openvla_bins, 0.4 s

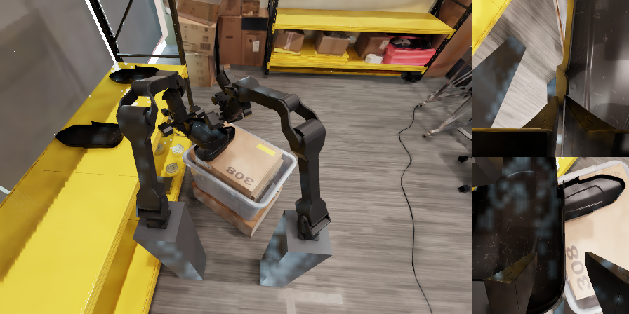R -50 -136 859, -33 30 89, 81 -39 43, 44. L -201 -93 881, 14 69 71, 76 -53 37, 3. Camera 799, 1 -61 -79

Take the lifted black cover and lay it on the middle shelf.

129 122 119 128 128 128 131 128 128 128 128 128 128 0
